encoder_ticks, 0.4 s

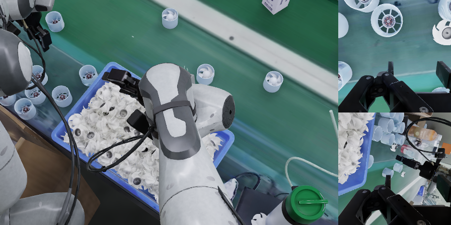R joints 74 30 -24 -99 99 137 -35, 392 393 260, -9 88 -48, -25 44 86, 68. L joints 49 28 -4 -108 5 130 52, 422 740 91, -9 -6 -99, 14 99 -7, 64. Camera 61 -18 1220, 33 24 -91, 59 -81 0
2894,2386,1778,918,3177,3603,1655,68,2610,2368,2001,819,2100,3524,2640,64

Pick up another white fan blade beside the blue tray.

2912,2377,1781,929,3127,3603,1606,68,2659,2383,2001,812,2101,3587,2765,64
